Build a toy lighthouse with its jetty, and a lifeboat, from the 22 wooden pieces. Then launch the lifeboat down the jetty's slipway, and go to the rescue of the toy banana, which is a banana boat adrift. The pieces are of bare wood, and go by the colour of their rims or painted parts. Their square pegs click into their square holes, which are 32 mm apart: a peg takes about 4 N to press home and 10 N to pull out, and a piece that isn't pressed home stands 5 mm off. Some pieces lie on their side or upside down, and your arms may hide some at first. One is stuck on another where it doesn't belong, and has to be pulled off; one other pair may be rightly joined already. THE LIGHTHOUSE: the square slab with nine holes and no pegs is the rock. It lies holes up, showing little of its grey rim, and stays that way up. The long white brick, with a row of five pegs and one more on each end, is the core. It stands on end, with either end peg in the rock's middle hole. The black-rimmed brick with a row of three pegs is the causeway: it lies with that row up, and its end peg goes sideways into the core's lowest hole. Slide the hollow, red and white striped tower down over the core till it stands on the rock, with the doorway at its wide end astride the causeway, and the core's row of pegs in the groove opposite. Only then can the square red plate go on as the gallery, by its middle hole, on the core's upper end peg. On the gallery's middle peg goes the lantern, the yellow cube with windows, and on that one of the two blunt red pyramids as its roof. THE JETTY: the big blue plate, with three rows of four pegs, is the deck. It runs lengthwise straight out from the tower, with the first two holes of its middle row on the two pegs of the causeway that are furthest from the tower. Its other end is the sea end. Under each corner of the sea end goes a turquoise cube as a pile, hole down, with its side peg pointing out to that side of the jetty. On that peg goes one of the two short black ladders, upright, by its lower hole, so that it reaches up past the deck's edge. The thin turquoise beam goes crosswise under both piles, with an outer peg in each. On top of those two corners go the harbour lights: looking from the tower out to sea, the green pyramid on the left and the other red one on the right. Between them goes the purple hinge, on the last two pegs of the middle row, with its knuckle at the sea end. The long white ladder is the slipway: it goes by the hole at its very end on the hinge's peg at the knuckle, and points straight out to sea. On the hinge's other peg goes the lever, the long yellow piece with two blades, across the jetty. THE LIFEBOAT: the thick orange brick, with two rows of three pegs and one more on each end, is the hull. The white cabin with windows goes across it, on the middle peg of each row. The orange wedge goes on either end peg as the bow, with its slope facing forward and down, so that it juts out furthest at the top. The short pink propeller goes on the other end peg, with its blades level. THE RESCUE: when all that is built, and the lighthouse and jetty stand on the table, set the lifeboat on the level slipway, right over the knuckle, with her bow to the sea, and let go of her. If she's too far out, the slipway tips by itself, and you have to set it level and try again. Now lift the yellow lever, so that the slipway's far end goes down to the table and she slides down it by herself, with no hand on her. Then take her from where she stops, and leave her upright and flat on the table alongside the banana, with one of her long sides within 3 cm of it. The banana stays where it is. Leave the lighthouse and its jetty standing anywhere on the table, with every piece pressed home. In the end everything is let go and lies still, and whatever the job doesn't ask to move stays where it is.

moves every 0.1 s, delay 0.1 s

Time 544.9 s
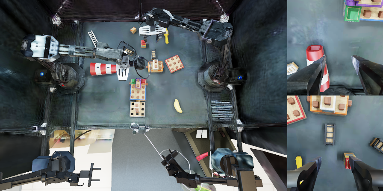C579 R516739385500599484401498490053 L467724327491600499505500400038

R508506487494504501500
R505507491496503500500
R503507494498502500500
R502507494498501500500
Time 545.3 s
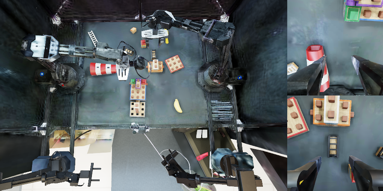C579 R519742380500597477400498493053 L467724327491600499505500400038

R502506496
R501506495498501500500
R501507495
R501507495
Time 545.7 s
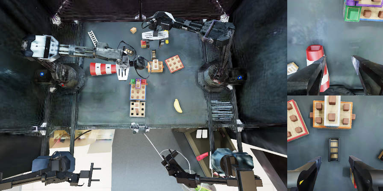C579 R519745378499597475400498495053 L467724327491600499505500400038

R502508496498501500500
R500504497
R501503497
hold
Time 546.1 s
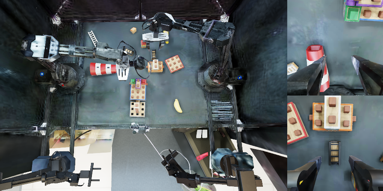C579 R520746377499596473400498495053 L467724327491600499505500400038

hold
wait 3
R494492513506497500500
R488485524511495500500
R484478533515494501500
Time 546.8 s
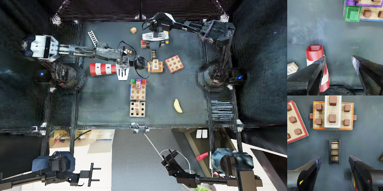C579 R518744381500598478400498493053 L467724327491600499505500400038

R483475533515494502500
R482473533515494502500
R483472533516495501500
R489480522511497501500
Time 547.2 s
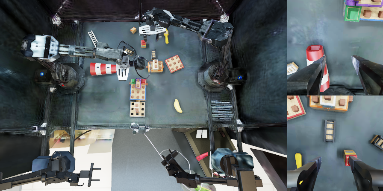C579 R513736392499600495401498486053 L467724327491600499505500400038

R493489511506499500500
R496496505
R496497503
R497497502
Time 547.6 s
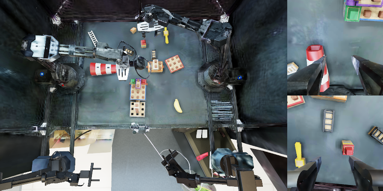C579 R512734394499600499401499485053 L467724327491600499505500400038

R497497503
R496498501
R497498502
R497498501
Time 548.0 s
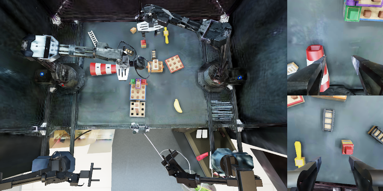C579 R512734394499600500401499484053 L467724327491600499505500400038

R498497501
R498498501
hold
R498498501
R499498501
R498499501
R498498501
R498498501
hold
R499498501
R499498500
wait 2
R498499500
hold
R503509490495502501500
R509520479490504501500
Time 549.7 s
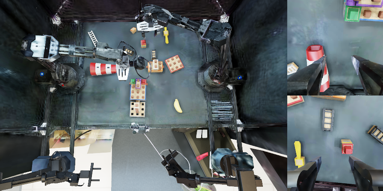C579 R512734393498600499401498485053 L467724327491600499505500400038

R512524475488506501500
R514523473488506501500
R514522474488507501500
R515522474489507500500
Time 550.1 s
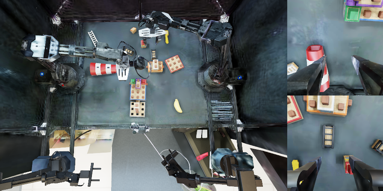C579 R516744383499599484401497490053 L467724327491600499505500400038

R512522479491505500500
R509520483494504500500
R507517487495502500500
R507516489496502499500
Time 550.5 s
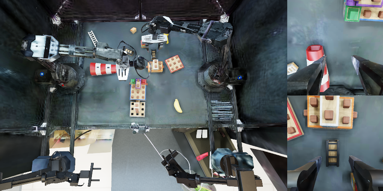C579 R519752377498597476400497495053 L467724327491600499505500400038

R506514490497501499500
R506513492
R504511495
R503511495
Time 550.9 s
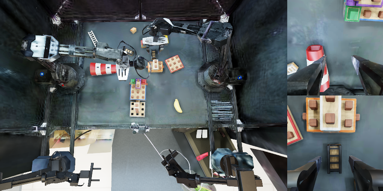C579 R519755376498597475400497497053 L467724327491600499505500400038

R504512495
R503512494
R504513494
R503510494
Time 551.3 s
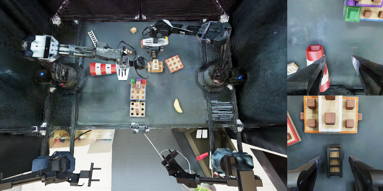C579 R519758375498597475400497497053 L467724327491600499505500400038

R503508495
R503505496
R504505496498499499466
R504504497498499499466
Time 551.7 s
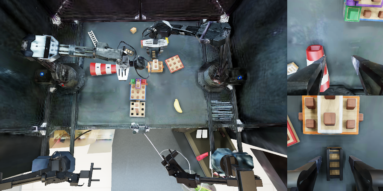C579 R519759374498597475400497496041 L467724327491600499505500400038

R504504497498500499478
R504504496498500498489
R503503497499500499489
R503504498499500499489
R503504497
R503504497
R504504497
R503503497
R503503497
R503504497
R504504498
R504504497
R504504497
R504504496
R503503497
R503503498
R503503497
R504504498
R503503498
R503504497
R503504497
R503503497
R504504498
R503503497
R504504497
R503504497
R504504497
R504503498
R503504497
R504504497
R503503497
R503503497
R503503497
R502489498
R500474500500501500490
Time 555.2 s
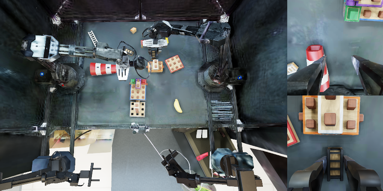C579 R520758374499597474400498496031 L467724327491600499505500400038

R502461496502499502490
R502452494504497505490
R502453491504495506490
R506458486504495507490
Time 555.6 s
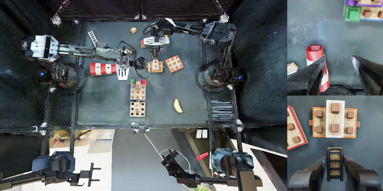C579 R521746372497597476400495494031 L467724327491600499505500400038

R509461482504494507490
R508460481505493508490
R505464475505490511490
R502468470505488514490
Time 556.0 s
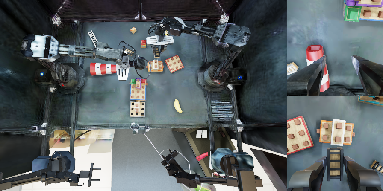C579 R523734366490597480402487485031 L467724327491600499505500400038

R500479478503491511490
R495490478503490511490
R490496476503488513490
R486499472504486516490
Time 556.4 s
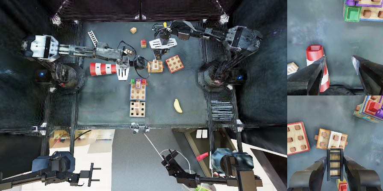C579 R522729358479596482407474472031 L467724327491600499505500400038

R484500469504486517490
R485501471505486517490 L506489497493503499500
R486502471505487517490 L510478494487505499500
R487501472506487517490 L515474493483506496500
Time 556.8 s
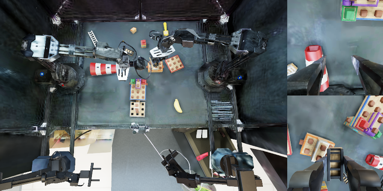C579 R516731348464591481420459455031 L468721325492599493500493400038

R488501472507487518490 L515479494482506496500
R490501473507488518490 L516492493482506493500
R492501474508489517490 L517503493483505492500
R494500476508490517490 L520510495483504490500
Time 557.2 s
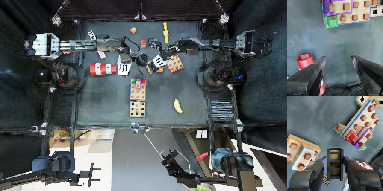C579 R513731339449584482438449440031 L473716322498596473490473404038

R497499476509490517490 L520515498483502490500
R500500478511490517490 L521517502484500489500
R501499481512491516490 L522518505484498488500
R504499485513492516490 L524521509486496486500
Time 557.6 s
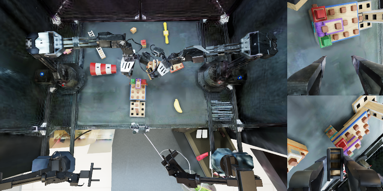C579 R512731331435574484457447427031 L480720321511589456481458411038

R506499487514493516490 L526523512486494486500
R508499490514494515490 L524527516489492486500
R511499493514495514490 L523530519491491487500
R509501497511496510490 L517526516493492490500
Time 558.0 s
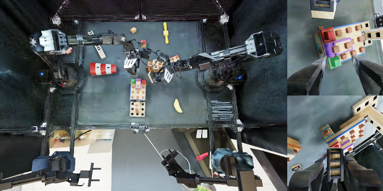C579 R514730328424564489472452417031 L490728325529579447478451415038

R509501499512497508490 L512529516495493493500
R511501501513497508490 L509533516497493494500
R512501501512499507490 L507536515497493495500
R513501504511501507490 L505538519499492496500
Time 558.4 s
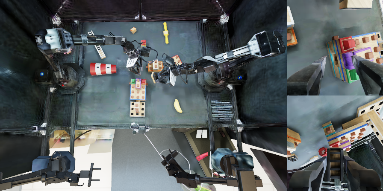C579 R517730327417556494481463409031 L494739329540574446478451416038

R514503506511501507490 L502539520500492497500
R513504508512501506490 L500538520500492498500
R513508511517500506490 L498526513499494500500
R515512515520501506490 L499512507499496501500
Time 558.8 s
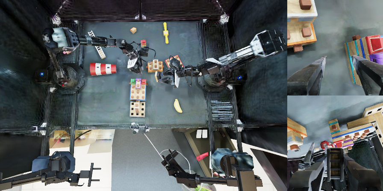C579 R522729330413549503483475405031 L496750335547573451483453414038

R510518517521503506490 L498505502
R504522518521503505490 L497504501
R496527512519501506490 L498503501
R491531507517499507490 L497504501
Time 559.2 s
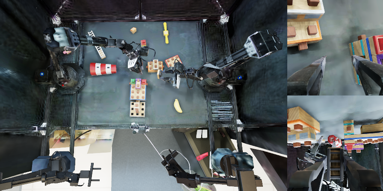C579 R523735336409539516481496402031 L496750335547573451483453413038

R489535495512494507490 L498503501
R490534487507491507490 L497503501
R493527487504492505490 L497503500
R493522489501493503490 L497503501
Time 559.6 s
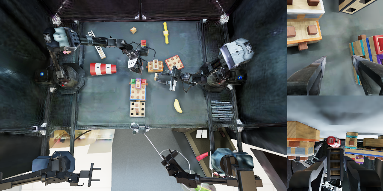C579 R519746333406530514488505401031 L496750335547573451483453413038

R492518490499494502490 L498502502
R493517492499495502490 L497503500
R494514497499497502490 L498503501
R495510498499498502490 L497504501
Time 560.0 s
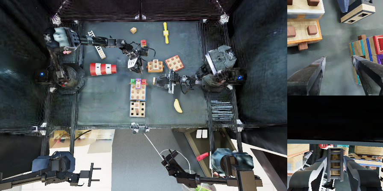C579 R517751329404528506495504400031 L496750335547573451483453413038

R494505501 L497504501
R493502502 L498502501
R492501504 L498503501
R493502504 L498503501
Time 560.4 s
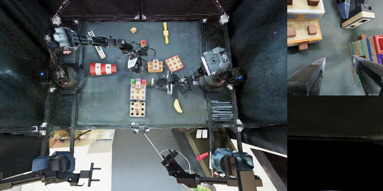C579 R514752328404527505496503400031 L496750335547573451483453413038

R492502503501500499490 L498503500
R493502503 L498502501
R496502504 L498503501
R498500504 L498503501
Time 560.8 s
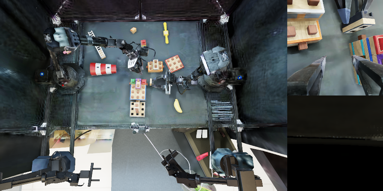C579 R512753328404528504496504400031 L496751335547573451483453413038

R500500503 L498502501
R500501503 L498503501
R500500503 L498502501
R500500503 L498502500
R500500502 L499500502
R500499503 L499500502
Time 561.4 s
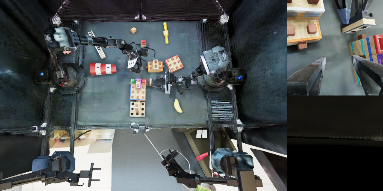C579 R512753328404528504496504400031 L496751335547573451484452414038

R500500503
R500500503 L499501501
R500499503
R500500504
R500500503
R500499503
R500500503
R498495500497500502490
R497489497494499504490
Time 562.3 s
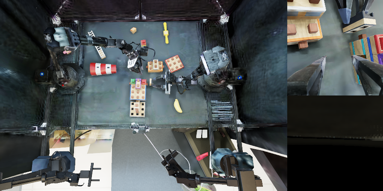C579 R512753328404528504497503400031 L496751335547573451484452414038

R495485495493499505490
R495485495493499504490
R496489496496499503490
R498493499497500502490
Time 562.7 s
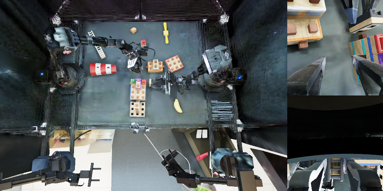C579 R511750326403525500499496400031 L496751335547573451484452414038

R498495502
R499497502
R498496502
R499497502
